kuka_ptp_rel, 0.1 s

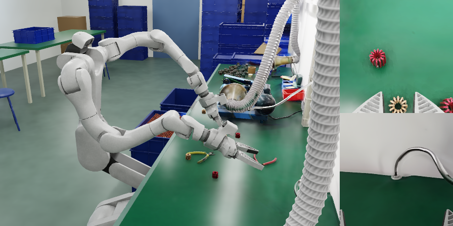R joints -67 0 0 -102 1 -54 1, 518 -219 134, 91 3 -42, 2 -100 -2, 119. L joints -25 47 137 -93 -137 18 32, 408 262 55, 50 0 -87, 1 -100 0, 36. Base. Camera 279 -1521 805, -10 93 -34, 99 10 0

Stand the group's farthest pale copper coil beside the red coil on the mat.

L: PTP_REL {A1 -0.12, A2 -0.09, A3 0.00, A4 0.00, A5 0.00, A6 -0.10, A7 0.10}
L: GRIP(37.4)
